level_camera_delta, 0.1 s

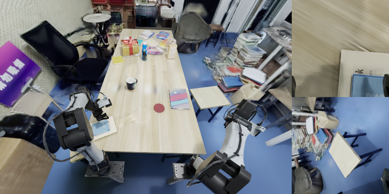R 548 580 335, 70 59 39, -42 79 -45, 98. L -264 703 441, 37 89 25, 50 4 -87, 97. Camera 802, 2 77 64, 100 -3 0

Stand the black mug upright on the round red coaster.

R500500500500500500501 L516487538504491493501
